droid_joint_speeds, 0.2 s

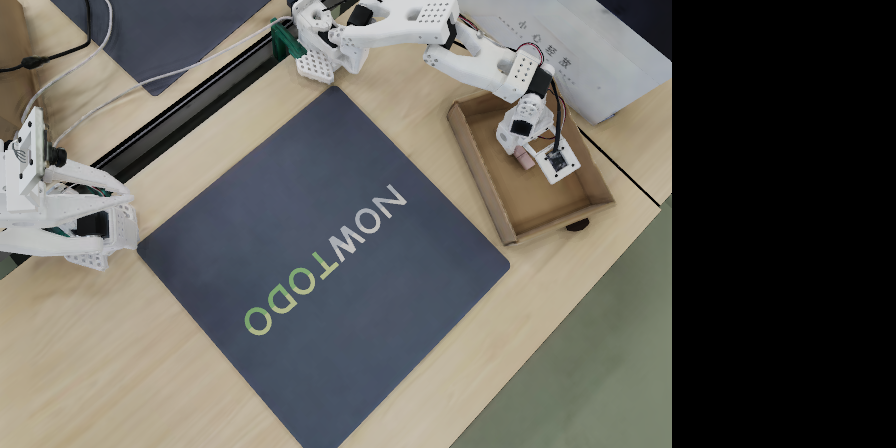R joints -21 58 -51 65 60, 300 130 19, 28 13 -95, -16 -97 -18, 35. Camera 267 -285 617, -11 17 -98, 67 74 6

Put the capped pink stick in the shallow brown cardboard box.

[0.02, -0.18, 0.04, 0.15, 0.01, 0.68]
